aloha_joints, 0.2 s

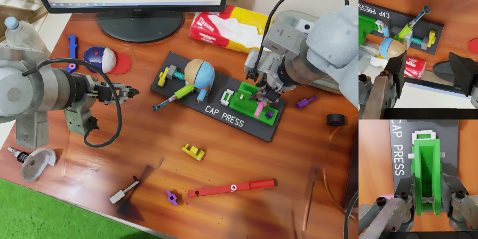R joints 49 74 -110 68 73 -23 -46, 582 -65 104, 2 26 -96, 99 -11 -1, 24. L joints 93 48 -36 -121 27 -3 6, 468 201 180, 48 -33 -81, 6 94 -35, 50. Camera 240 4 842, 29 10 -95, 32 -95 0
[1.616, 0.832, -0.620, -2.118, 0.466, -0.055, 0.097, 0.54, 0.856, 1.284, -1.914, 1.192, 1.273, -0.397, -0.795, 0.26]

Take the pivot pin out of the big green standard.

[1.710, 0.845, -0.708, -2.129, 0.428, 0.042, 0.104, 0.54, 0.853, 1.284, -1.916, 1.191, 1.271, -0.395, -0.794, 0.00]
